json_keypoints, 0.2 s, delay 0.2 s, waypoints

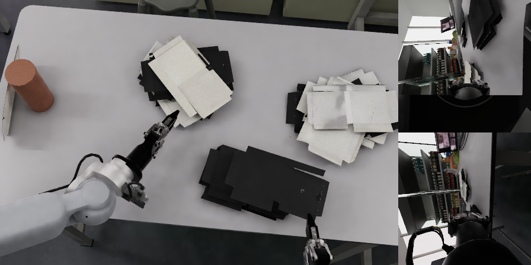R 375 -269 83, 97 17 -19, -20 4 -98, 0. L 579 64 75, 88 -43 -21, -14 20 -97, 27. Camera 141 -54 1117, 36 5 -93, 14 -99 0
{"right": {"points": [258.5, -289.7, 105.6, 376.6, -269.4, 93.3, 372.6, -268.5, 73.3]}, "left": {"points": [473.1, 115.5, 100.9, 575.3, 68.8, 52.7, 581.8, 59.7, 98.0]}}

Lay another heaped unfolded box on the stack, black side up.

{"right": {"points": [258.4, -289.3, 106.8, 376.4, -269.5, 93.2, 372.3, -268.6, 73.6]}, "left": {"points": [469.9, 107.9, 94.7, 574.4, 66.0, 46.9, 581.3, 57.5, 92.6]}}
